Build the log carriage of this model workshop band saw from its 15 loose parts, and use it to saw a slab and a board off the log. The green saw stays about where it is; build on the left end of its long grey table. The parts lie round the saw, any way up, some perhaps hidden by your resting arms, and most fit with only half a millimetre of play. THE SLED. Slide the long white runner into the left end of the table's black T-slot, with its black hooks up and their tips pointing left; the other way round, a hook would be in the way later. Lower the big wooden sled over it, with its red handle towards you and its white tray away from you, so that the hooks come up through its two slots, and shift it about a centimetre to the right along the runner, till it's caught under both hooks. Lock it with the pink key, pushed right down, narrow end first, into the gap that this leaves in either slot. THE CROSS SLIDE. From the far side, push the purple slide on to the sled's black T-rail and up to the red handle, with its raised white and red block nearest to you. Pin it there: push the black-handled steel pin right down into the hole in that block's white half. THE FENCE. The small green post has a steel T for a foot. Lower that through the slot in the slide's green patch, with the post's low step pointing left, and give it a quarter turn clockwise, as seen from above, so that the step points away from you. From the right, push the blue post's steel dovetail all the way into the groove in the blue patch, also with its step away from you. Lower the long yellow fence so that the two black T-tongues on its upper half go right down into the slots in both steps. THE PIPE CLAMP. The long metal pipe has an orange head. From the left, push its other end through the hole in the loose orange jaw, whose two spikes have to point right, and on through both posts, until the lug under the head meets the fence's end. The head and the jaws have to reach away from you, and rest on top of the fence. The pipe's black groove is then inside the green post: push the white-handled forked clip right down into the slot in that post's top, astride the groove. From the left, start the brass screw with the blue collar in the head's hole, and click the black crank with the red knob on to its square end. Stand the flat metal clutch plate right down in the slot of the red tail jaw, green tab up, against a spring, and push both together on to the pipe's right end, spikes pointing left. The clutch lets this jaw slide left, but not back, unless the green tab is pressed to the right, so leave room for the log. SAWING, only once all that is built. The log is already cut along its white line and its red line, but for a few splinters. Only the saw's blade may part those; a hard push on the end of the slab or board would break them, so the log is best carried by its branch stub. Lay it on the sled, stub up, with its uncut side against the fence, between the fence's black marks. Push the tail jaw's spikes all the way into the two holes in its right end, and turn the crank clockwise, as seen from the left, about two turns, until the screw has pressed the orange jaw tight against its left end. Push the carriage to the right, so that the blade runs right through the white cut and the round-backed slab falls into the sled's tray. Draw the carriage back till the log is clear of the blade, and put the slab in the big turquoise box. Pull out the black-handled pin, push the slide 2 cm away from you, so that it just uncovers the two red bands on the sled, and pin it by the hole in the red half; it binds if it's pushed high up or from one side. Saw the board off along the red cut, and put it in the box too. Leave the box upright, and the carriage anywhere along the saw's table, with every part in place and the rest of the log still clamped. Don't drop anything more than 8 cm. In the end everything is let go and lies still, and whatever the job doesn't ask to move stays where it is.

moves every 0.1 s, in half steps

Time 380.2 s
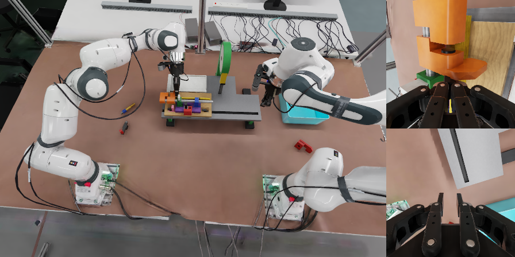C567 R588701369500600501534499594022e664619276 L482734400499577436501564577001e401658364

L500492492
L502492494
L502492494
L502492496
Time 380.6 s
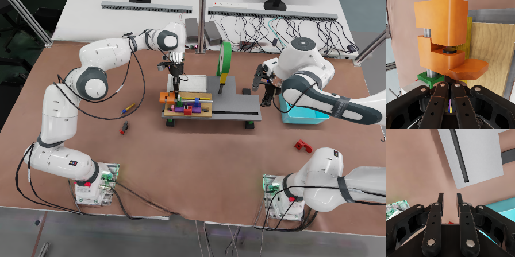C567 R588701369500600501534499594022e664619276 L482734400498577436502564577001e400658364

L502492496
L502494496
L504494496
L504494496
L504494496
L504494498
L504492498
L504492498
L508494500
L510496500
L510486507
L511478515
L511470523
